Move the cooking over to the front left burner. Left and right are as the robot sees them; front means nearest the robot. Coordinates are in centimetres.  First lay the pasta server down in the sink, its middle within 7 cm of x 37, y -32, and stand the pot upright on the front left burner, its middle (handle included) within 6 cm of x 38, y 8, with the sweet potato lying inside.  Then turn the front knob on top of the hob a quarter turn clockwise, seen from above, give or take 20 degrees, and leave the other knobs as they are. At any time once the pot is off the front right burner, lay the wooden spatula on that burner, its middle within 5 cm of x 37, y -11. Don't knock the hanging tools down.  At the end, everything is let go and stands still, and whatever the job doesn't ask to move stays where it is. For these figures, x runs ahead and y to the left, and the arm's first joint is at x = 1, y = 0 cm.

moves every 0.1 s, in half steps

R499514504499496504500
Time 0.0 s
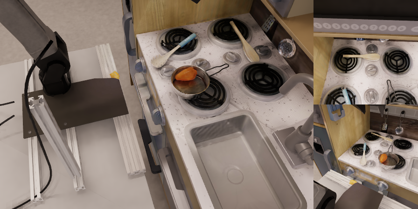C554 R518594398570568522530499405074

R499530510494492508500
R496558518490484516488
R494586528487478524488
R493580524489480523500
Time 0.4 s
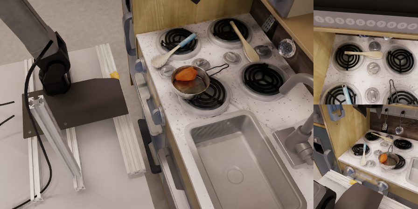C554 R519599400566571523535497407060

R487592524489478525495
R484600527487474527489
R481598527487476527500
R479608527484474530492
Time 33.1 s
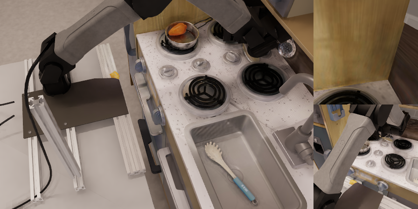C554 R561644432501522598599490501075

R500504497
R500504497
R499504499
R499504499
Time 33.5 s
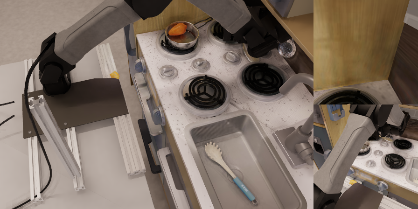C554 R561644432501522598600490501075

R499504499
R499504499
R499504499
R499504499
hold
R499504499
R499504499500502500460
R499504499500502500460
R497504500499500501460
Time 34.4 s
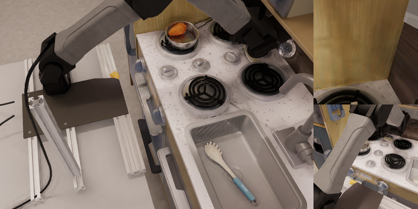C554 R561645432502521598600491500028

R496502499499500501462
R503498500500500497484
R507498499500502494493
R503498500500500497493
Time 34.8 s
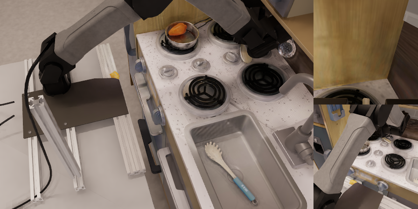C554 R562645432502522598599489500008

R494500500499500501493
R497484497500500500493
R500468494500500497493
R503456494501502493493
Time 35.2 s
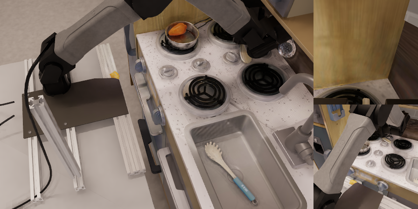C554 R561645432502522598599490500008

R510442493501502490493
R509446494501502490493
R510444496501502490493
R510446496503502489493
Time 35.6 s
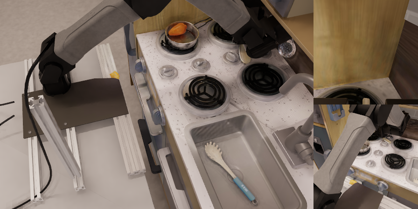C554 R561645431502523597600491500008

R510446496503500489493
R510446496503500489493
R511446497503500489493
R513448499504500487493
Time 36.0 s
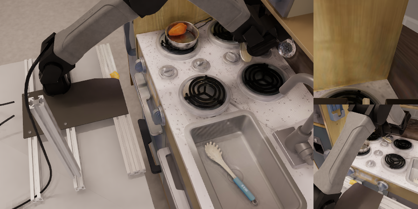C554 R561642431503522597599489499008

R508462500503500492493
R504482501
hold
R499506501
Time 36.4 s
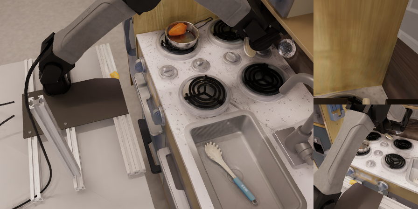C554 R562638431504522598599485499008

R499504501
R499504501
R499504501
R499504501
R499504501
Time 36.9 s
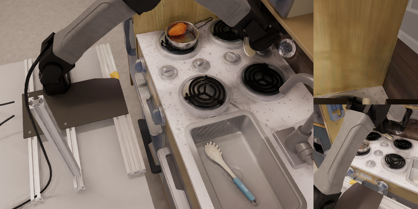C554 R562638431504521598599486499008

R501506501
R501506501
R501506501
R501506496500500492493
R503504492500500486493
R500506483499500476493
R497508475497500469493
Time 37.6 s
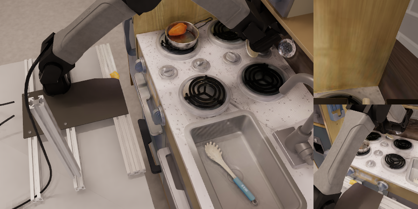C554 R564638430505520598598479499008

R500502452497500466493
R505488434497500463493
R496478419497510475493
R483474415497520486493
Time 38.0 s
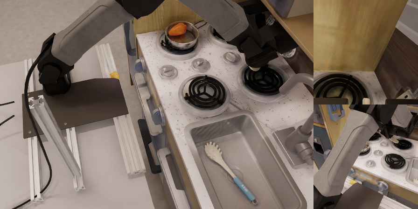C554 R564641419512520597594467495008

R479474445497518494493
R468480456496524510493
R459492453494532520493
R448500445493540532493
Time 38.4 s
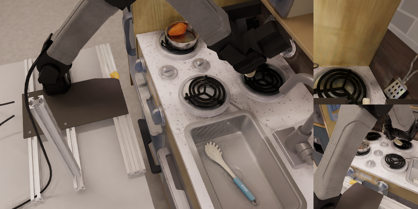C554 R560637411523521595593466485008

R451502433494544537493
R457502428494548537493
R457502428494548534493
R454504430494548534493
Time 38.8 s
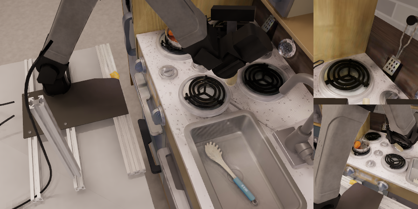C554 R553637400539527588592480465008

R454504430493548532493
R455504429494548531493
R458504432493546530493
R468508450494536523493
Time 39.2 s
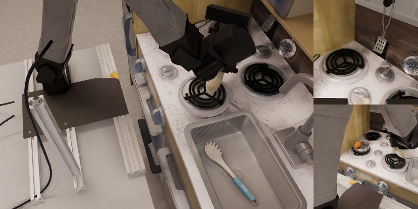C554 R547635390553535577584491446008

R473522462493530518493
R473536470494526517493
R475540472496524516493
R477534474496522513493
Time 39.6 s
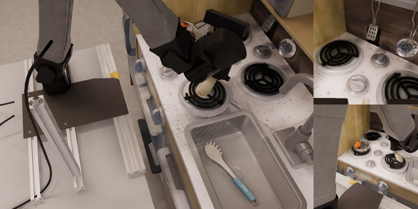C554 R544639386559540571578496438008

R483522480496516510493
R485522484497512508493
R487520487496510507493
R484526490496510507493
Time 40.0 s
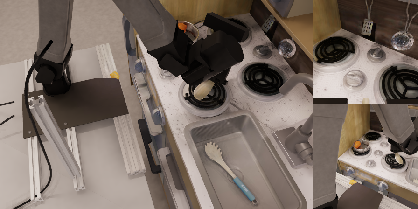C554 R544641384561541568575497434008

R483530491496510507493
R483534491497510508493
R483534494499508510493
R483532494499506510493
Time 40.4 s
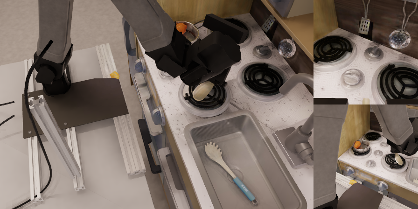C554 R544641384563541566574496433008

R482532496499506510493
R482532496499504510493
R482532496499504510493
R482532496499504510493
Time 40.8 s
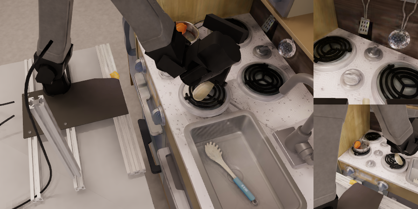C554 R544642384563541566573496432008

R482532496499504510493
R484528496497504508493
R492516497497504506493
R497506497
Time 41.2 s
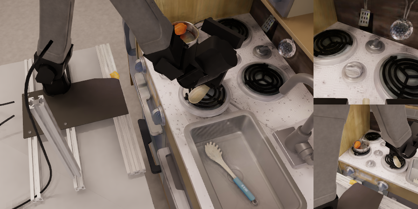C554 R542645383563544564572498431008

hold
hold
hold
hold
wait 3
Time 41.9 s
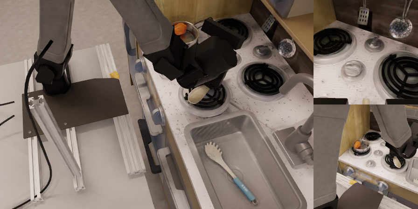C554 R542646383563545564572498430008

R500498503501498499530
R500498503501498499530
R499498501500498500525
hold
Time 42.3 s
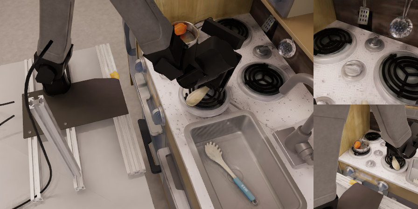C554 R542646383562545564572499430038

hold
R503496503
R503496503
R501496501
R506476500500500492500
R510454499497500486500
R508422500493500482500
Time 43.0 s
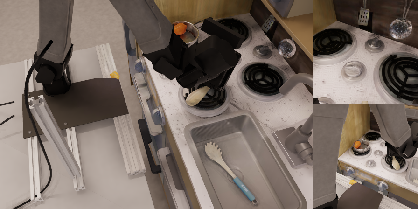C554 R542644383563544564572498431037

R508392500489502477500
R493416501483508494500
R479452501477514511500
R476480504473516524500
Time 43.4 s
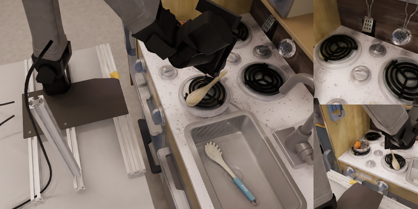C554 R537635384563549561571497429037

R483480500469518522500
R492470494466520520500
R492468491466522520500
R489470491467524521500
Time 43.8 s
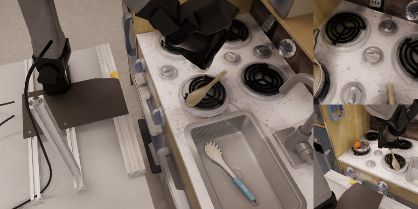C554 R528637387551572548567503425037

R487472493469524522500
R486472494469524522500
R486472494469524522500
R484476496470526524500
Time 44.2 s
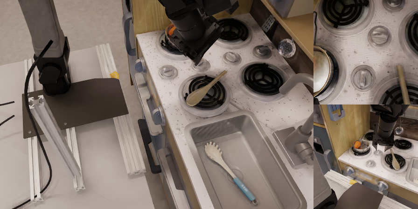C554 R521636388538587533560504420037

R483482497472526525500
R482490498470526527500
R477494500470524530500
R477494503470524530500
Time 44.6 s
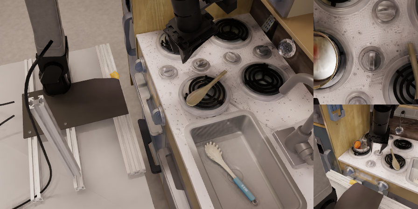C554 R513635389520596518552505415037

R479494504472524528500
R480500506473524527500
R480506506473524527500
R493524504479518515500
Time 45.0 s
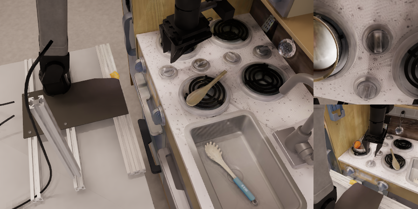C554 R506637390501600505543504410037

R506532503486512503500
R508534500490508499500
R503534500492506500500
R493534499493504504500
